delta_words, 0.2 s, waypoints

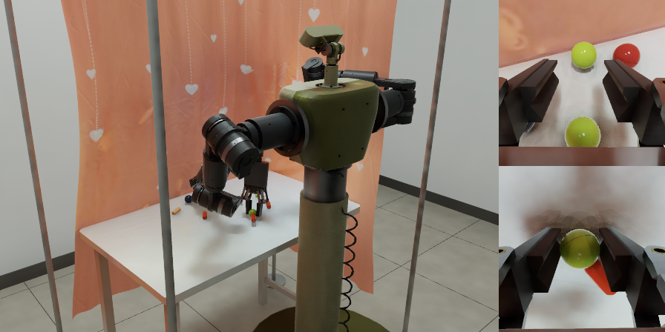R 18 836 1769, -5 98 -17, 87 -4 -50, 33. L -206 806 1962, -33 64 69, 90 1 43, 41. Camera 863, 0 34 94, 100 0 0

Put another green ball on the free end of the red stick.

R right 2 down 2 near 6 tipnear 1 close 8 L left 7 down 14 away 20 cw 1 open 2
